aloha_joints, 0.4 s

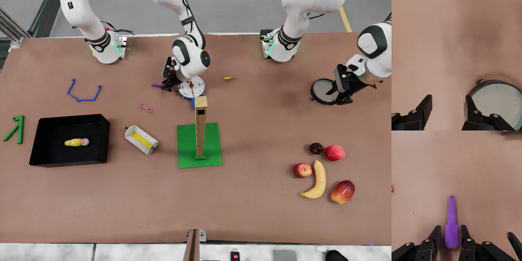R joints 110 50 -49 -112 22 105 147, 217 -174 22, -12 -66 -74, -99 17 0, 32. L joints -12 -12 35 -154 5 143 111, 374 664 139, 0 -8 -100, -100 3 0, 51. Camera 819 26 939, -33 -2 -94, 0 100 -2
[-0.207, -0.212, 0.604, -2.684, 0.081, 2.489, 1.929, 0.57, 1.917, 0.876, -0.849, -1.952, 0.384, 1.827, 2.565, 0.36]

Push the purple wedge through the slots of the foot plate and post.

[-0.199, -0.133, 0.701, -2.759, 0.204, 2.665, 2.288, 0.56, 1.925, 0.885, -0.855, -1.952, 0.390, 1.826, 2.562, 0.36]
